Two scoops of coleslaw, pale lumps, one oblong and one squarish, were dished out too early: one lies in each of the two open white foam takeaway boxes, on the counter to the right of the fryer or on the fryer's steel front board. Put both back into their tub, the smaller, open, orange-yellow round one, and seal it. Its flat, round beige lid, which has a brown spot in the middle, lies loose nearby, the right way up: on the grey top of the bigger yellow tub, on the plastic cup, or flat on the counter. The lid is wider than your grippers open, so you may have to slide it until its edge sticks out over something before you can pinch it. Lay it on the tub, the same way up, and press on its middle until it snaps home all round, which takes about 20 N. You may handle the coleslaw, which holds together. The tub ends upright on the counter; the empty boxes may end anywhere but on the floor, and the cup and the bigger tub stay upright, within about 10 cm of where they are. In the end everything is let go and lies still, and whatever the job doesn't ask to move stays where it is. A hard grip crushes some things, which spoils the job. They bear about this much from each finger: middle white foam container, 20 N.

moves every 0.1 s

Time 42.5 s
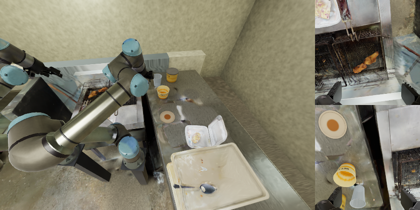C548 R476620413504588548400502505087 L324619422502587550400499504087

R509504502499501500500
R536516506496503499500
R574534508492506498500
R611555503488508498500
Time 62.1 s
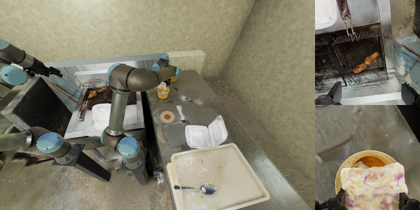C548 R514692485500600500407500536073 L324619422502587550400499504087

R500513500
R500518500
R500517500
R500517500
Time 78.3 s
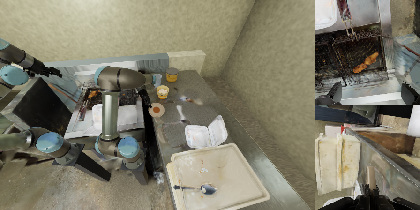C548 R485696417546532417484595528006 L324619422502587550400499504087

hold
R502499505500498500495
R508496519499495500495
R517492540497490499495
R523488560495485498495
R526487574493481498495
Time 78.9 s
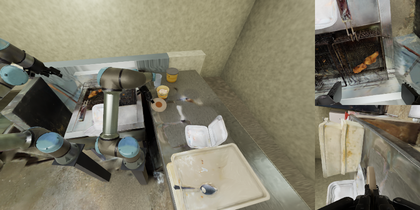C548 R491693433557528423482596522006 L324619422502587550400499504087

R526486583492479498495
R524487587492478498495
R519488586492478497495
R514490579492479497495
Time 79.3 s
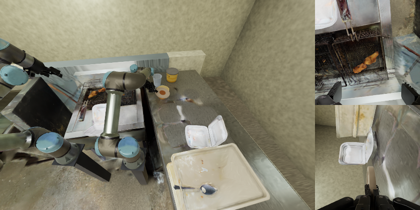C548 R499688464577519439481598507006 L324619422502587550400499504087

R509492568493482498495
R506495552494486499495
R502498532496491499495
R501499514498496499495
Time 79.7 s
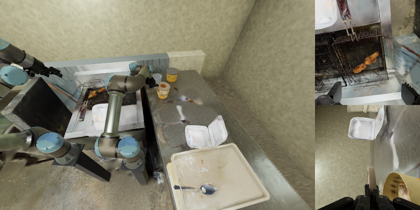C548 R501686481586514451483598497006 L324619422502587550400499504087

R499500504
hold
hold
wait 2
R500506500501500501495
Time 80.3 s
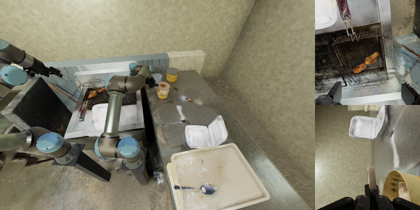C548 R501686482586514452483598497006 L324619422502587550400499504087

R500512500501501502495
R500517499501501503495
R500515500502501502495
R500517499502501502495
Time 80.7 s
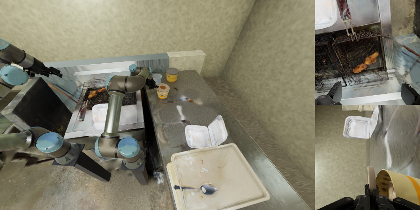C548 R501692482585517451480598499006 L324619422502587550400499504087

R500508500
R501504499
R501500500499500500514
R501500500499500500511
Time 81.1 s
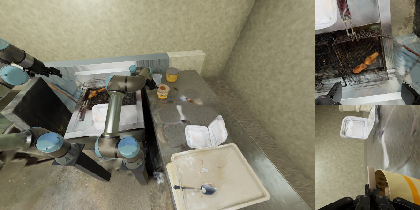C548 R501693482585518450479598500010 L324619422502587550400499504087

R495500499500500500511
R489500498
R484499497
R483498498
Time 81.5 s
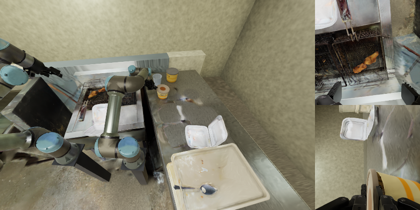C548 R497694481585518450479598500016 L324619422502587550400499504087

R483498498
R489498499
R495491499502500504500
R500483500505501507500
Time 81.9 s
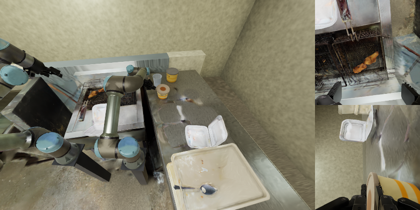C548 R494693480585521451477597501016 L324619422502587550400499504087

R505472500509501513483
R511468502512502515483
R518469502512501516484
R523474504511502515500
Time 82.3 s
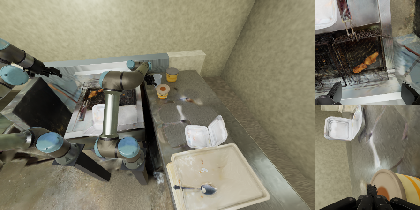C548 R498682481578542454460590515000 L324619422502587550400499504087

R517485502506501509500
R508493501503500504500
hold
hold
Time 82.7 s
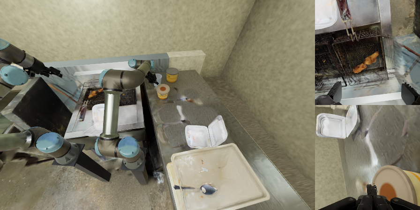C548 R501680482575549455455587519000 L324619422502587550400499504087

R500497500
R500498500
R500498500
hold
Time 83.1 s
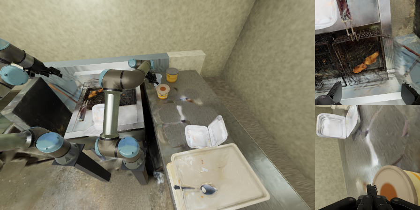C548 R501680482575549455455587519000 L324619422502587550400499504087

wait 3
R502502499501501502500
R507509498503503506500
R514518497506505511500
R520526497509505515500
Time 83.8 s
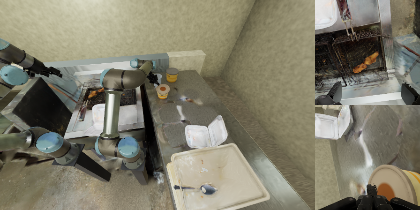C548 R504684481569557455448582525000 L324619422502587550400499504087

R524528500512504518500
R525526504514501519500
R523521508515500517500
R519515508513498513500
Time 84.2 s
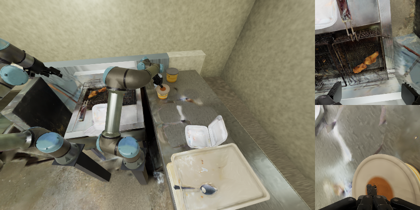C548 R513692483553578466432563539000 L324619422502587550400499504087

R513509506508499508500
R506504502503499503500
hold
hold
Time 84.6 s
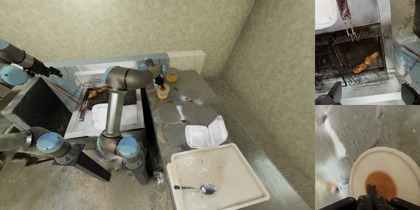C548 R515694484550582471429558541000 L324619422502587550400499504087

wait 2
R500503500
R500504500
R500505500
R500507500
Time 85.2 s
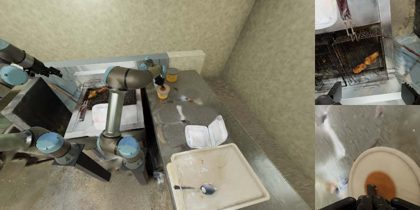C548 R515694484550582471429558541000 L324619422502587550400499504087

R500507500
R500506500
R500505499
R500506499
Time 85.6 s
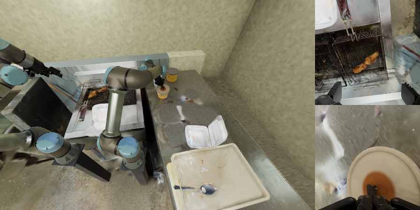C548 R515696484550582471429558541000 L324619422502587550400499504087

R500506500
R500506500
R500506500
R500506500
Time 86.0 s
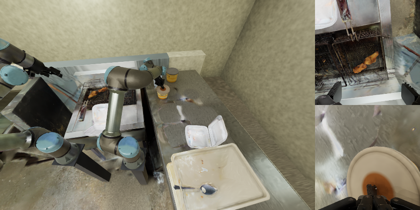C548 R515696484550582471429558541000 L324619422502587550400499504087

R500507500
R499507499
R499508499
R499506499
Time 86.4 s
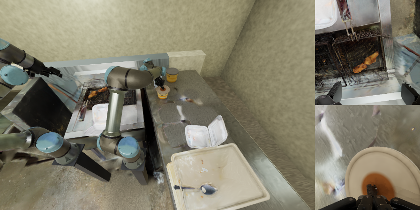C548 R515698484550582471429558541000 L324619422502587550400499504087

R500506500
R499507499
R499508499
R500500500
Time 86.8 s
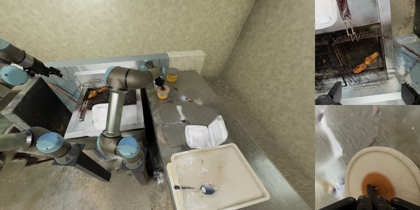C548 R515698484551581471430558541000 L324619422502587550400499504087

R500500500500500500500
R500499500
hold
R500490500
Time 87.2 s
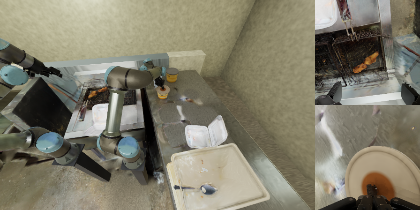C548 R515697484550581471430558541000 L324619422502587550400499504087

R500480500
R493468510500500500540
R486463519500500500540
R480459528500500500540
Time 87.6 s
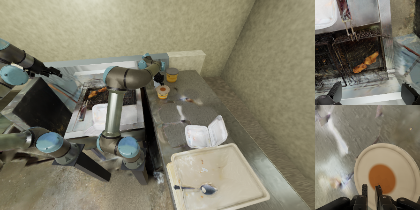C548 R512686489551581472430558541020 L324619422502587550400499504087

R479460529500500500540
R481465527500500500540
R484471522500500500540
R491485512500500500534
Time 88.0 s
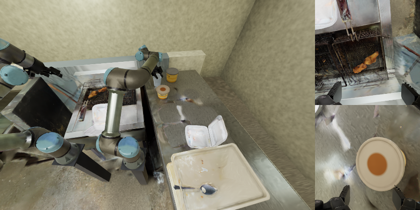C548 R506673497551581472430558541073 L324619422502587550400499504087

R496495505500500500520
R500503500499500500508
hold
hold
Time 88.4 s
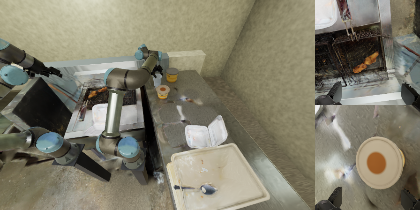C548 R505672498551581471430558541087 L324619422502587550400499504087

hold
hold
hold
hold
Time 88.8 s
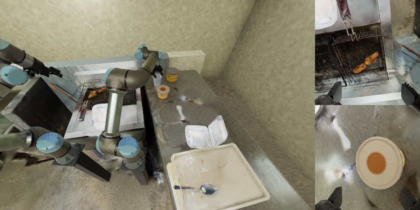C548 R505673498551581471430558541087 L324619422502587550400499504087

hold
hold
hold
hold
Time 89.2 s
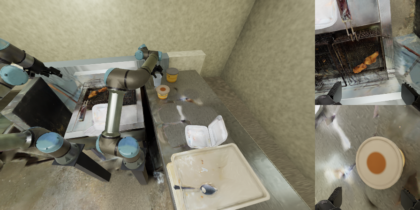C548 R505673498551581471430558541087 L324619422502587550400499504087

hold
hold
hold
hold
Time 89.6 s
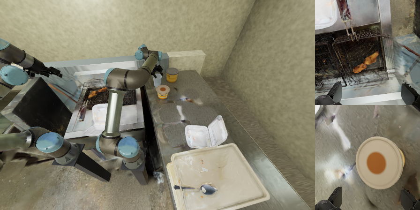C548 R505673498551581471430558541087 L324619422502587550400499504087

done
